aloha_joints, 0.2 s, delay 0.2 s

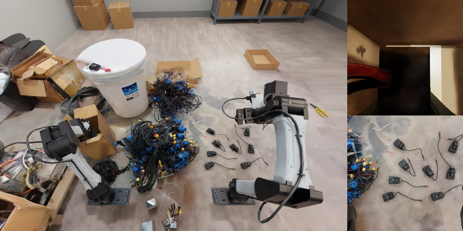R joints -12 76 99 -84 -5 -11, 275 -366 514, 49 -1 -87, 1 -100 1, 98. L joints 34 120 65 -6 3 10, 385 579 170, 43 24 -87, 41 -91 -4, 33. Camera -112 -26 1025, 62 1 -78, 0 -100 -1
[0.601, 2.093, 1.138, -0.098, 0.051, 0.181, 0.34, -0.204, 1.328, 1.724, -1.459, -0.090, -0.193, 1.00]

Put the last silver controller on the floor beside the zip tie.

[0.599, 1.807, 1.358, -0.501, 0.071, 0.178, 0.20, -0.204, 1.328, 1.724, -1.459, -0.090, -0.193, 1.00]
